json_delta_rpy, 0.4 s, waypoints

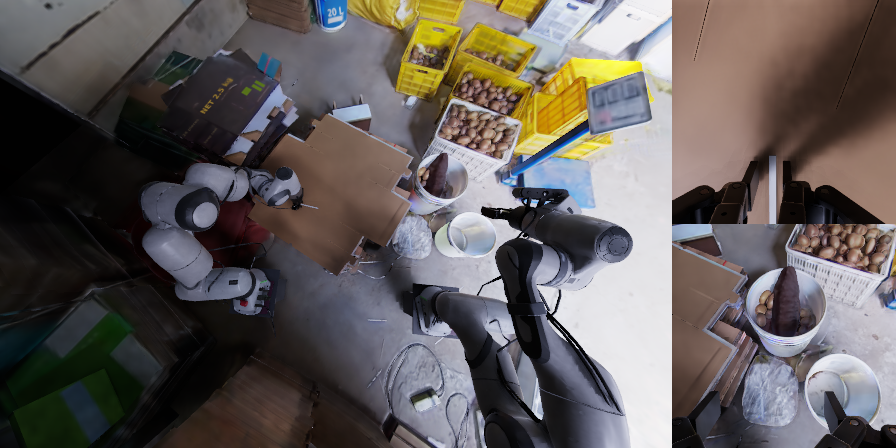R 352 -518 757, 50 0 -86, 1 -100 1, 88. L 456 281 352, -1 1 -100, 99 -16 -1, 24. Camera 63 -2 1476, 25 6 -97, 10 -99 -3

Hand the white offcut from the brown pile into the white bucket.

{"right": {"grip": 0.55}, "left": {"position": {"x": 1.9, "y": -1.7, "z": -3.1}, "rotation": {"roll": -0.5, "pitch": -0.3, "yaw": 0.0}, "grip": 0.00}}
